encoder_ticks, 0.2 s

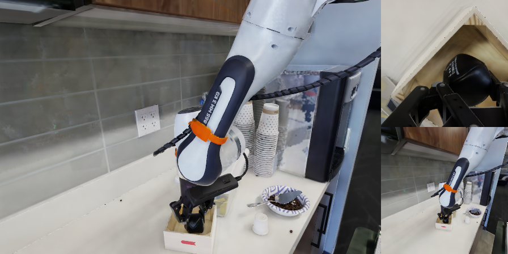R joints 20 19 -8 -140 6 158 20, 473 103 50, -2 0 -100, 24 97 0, 46. Camera 100 469 526, 68 -66 -32, -71 -71 -4
2276,2259,1959,453,2114,3848,2280,46

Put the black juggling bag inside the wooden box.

2260,2297,1976,476,2133,3873,2256,6
